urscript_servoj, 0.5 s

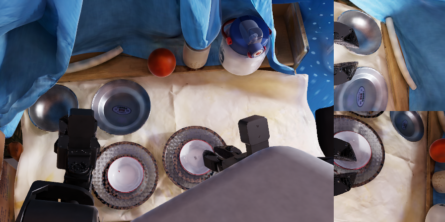R joints 16 -46 29 -130 -70 29 -44, 309 -130 40, 56 23 -80, 11 -97 -20, 21. L joints 9 11 -18 -123 -3 58 9, 465 162 74, 79 -1 -61, -22 -94 -27, 27. Camera 139 28 887, 33 -9 -94, -26 -97 0
servoj([0.2751, -0.8087, 0.5127, -2.2710, -1.2144, 0.5119, -0.7686]) # right
rq_move(196) # right
servoj([0.1643, 0.1939, -0.3115, -2.1543, -0.0549, 1.0059, 0.1651]) # left
rq_move(180) # left

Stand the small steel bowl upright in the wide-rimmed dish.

servoj([0.2965, -0.8537, 0.4803, -2.3421, -1.2688, 0.5173, -0.8119]) # right
rq_move(194) # right
servoj([0.1271, 0.1883, -0.3104, -2.0874, -0.0506, 0.9753, 0.1595]) # left
rq_move(179) # left
